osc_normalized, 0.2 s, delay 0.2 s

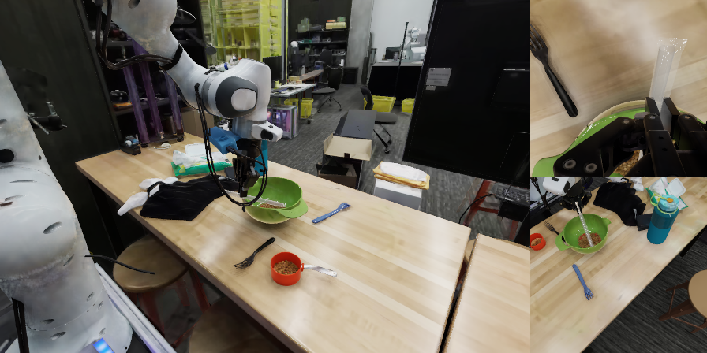R 441 -12 114, -15 7 -99, 43 90 0, 11. Camera -27 -459 497, 70 54 -46, 60 -80 -2

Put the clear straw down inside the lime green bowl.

[0.000, 0.000, 0.000, 0.000, 0.000, 0.000, 0.74]
